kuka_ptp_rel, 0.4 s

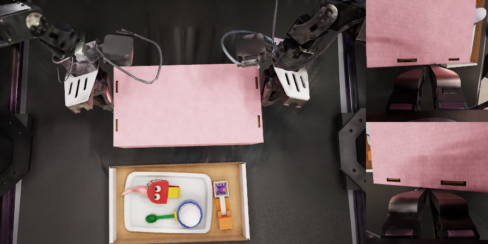R joints -38 -1 29 34 69 -48, 99 -165 131, -46 28 -84, 88 0 -48, 0. L joints 36 -3 32 -34 64 41, 94 156 133, -44 -31 -84, -88 -6 48, 0. Camera -10 5 717, 12 0 -99, 0 -100 0

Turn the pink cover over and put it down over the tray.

R: PTP_REL {A1 7.84, A2 -5.83, A3 1.00, A4 -0.39, A5 -0.31, A6 9.59}
L: PTP_REL {A1 -7.52, A2 -6.96, A3 2.22, A4 0.59, A5 -0.01, A6 -9.29}
